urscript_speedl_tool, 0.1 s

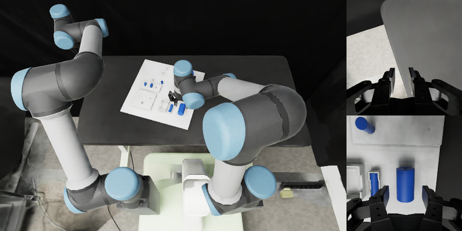R 22 955 557, 0 100 -1, 96 0 -27, 49. L -511 890 830, -1 100 1, 95 1 -30, 21. Camera 1025, -2 89 46, 100 2 0

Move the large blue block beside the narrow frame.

speedl(in_tool([-0.002, 0.002, 0.063, 0.00, 0.00, 0.00]), a=5) # right
rq_move(108) # right
speedl(in_tool([0.000, 0.000, 0.000, 0.00, 0.00, 0.00]), a=5) # left
rq_move(193) # left
